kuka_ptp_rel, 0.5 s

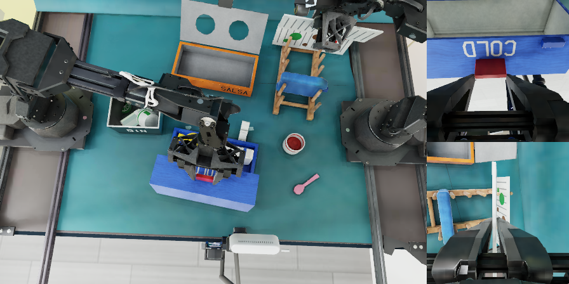R joints -28 -25 26 -15 65 -18, 184 -216 256, 39 24 -89, 92 -14 37, 4. L joints -12 22 -17 -23 83 -89, -180 23 187, -38 4 -92, -17 -98 3, 40. Camera -277 6 836, 27 0 -96, 4 -100 1

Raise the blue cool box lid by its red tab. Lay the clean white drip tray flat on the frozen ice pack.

R: PTP_REL {A1 -0.02, A2 0.02, A3 0.04, A4 0.02, A5 -0.10, A6 -0.01}
R: GRIP(0.0)
L: PTP_REL {A1 -2.19, A2 0.83, A3 1.05, A4 -2.02, A5 -3.06, A6 -1.12}
L: GRIP(29.4)
